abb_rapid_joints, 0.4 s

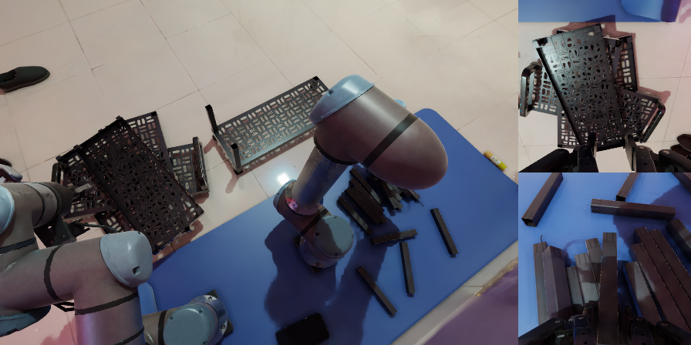R joints 11 -80 132 -127 -118 -62, 80 -580 44, -49 11 -86, 22 97 0, 37. L joints 71 -126 112 -102 -80 -15, 377 290 421, 45 2 -89, 1 100 3, 36. Camera -2 24 1003, 34 -20 -92, -51 -86 0
T_ROB_R: MoveAbsJ [10.7,-80.3,131.6,-127.4,-117.7,-61.7], vmax, fine, tool0;
T_ROB_R: g_MoveTo 37.1;
T_ROB_L: MoveAbsJ [71.1,-125.5,112.4,-102.0,-80.4,-14.8], vmax, fine, tool0;
T_ROB_L: g_MoveTo 36.2;

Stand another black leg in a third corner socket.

T_ROB_R: MoveAbsJ [10.8,-81.1,131.1,-126.1,-117.6,-61.6], vmax, fine, tool0;
T_ROB_R: g_MoveTo 0.4;
T_ROB_L: g_MoveTo 36.4;
